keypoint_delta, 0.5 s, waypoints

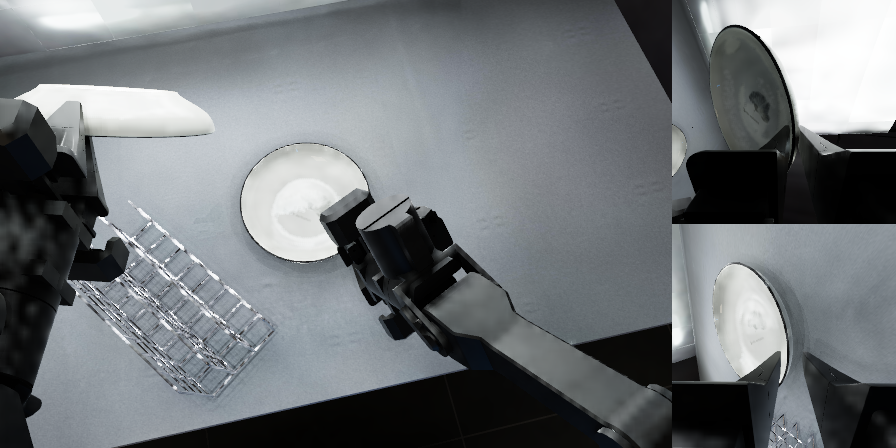R 24 708 233, -40 77 50, 47 64 -61, 19. L -191 374 225, 6 15 99, 1 -99 15, 5. Camera 753, 0 93 36, 100 0 0

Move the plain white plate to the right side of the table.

R491517511502504498498498504 L500500500500505499500495501
